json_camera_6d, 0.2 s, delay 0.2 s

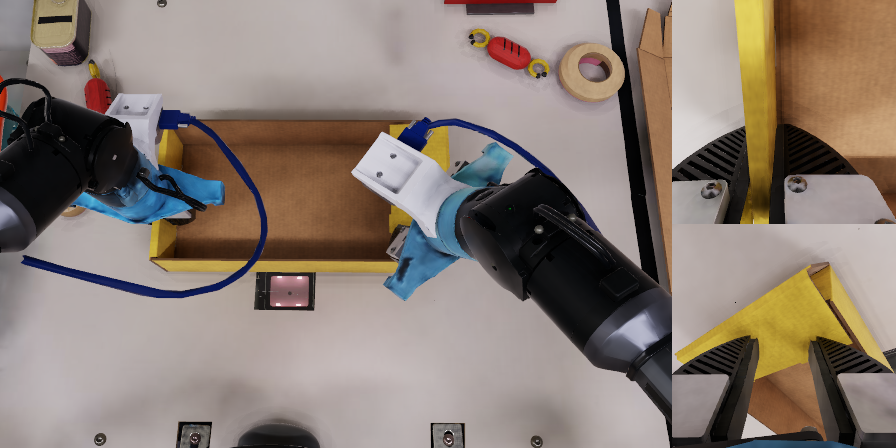R 90 -8 627, -14 -5 99, -60 80 -5, 38. L -198 -11 690, 1 20 98, 100 0 -2, 10. Camera 834, -1 -27 -96
{"right": {"position": [0.090, -0.008, 0.627], "rotation": [0.786, 0.602, 0.142, -0.602, 0.797, -0.047], "gripper": 0.038}, "left": {"position": [-0.198, -0.011, 0.690], "rotation": [0.005, -0.980, 0.201, 1.000, 0.002, -0.016], "gripper": 0.010}}

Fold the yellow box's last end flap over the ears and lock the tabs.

{"right": {"position": [0.104, -0.002, 0.629], "rotation": [0.570, 0.817, 0.086, -0.820, 0.573, -0.007], "gripper": 0.077}, "left": {"position": [-0.198, -0.011, 0.690], "rotation": [0.006, -0.980, 0.201, 1.000, 0.003, -0.016], "gripper": 0.000}}
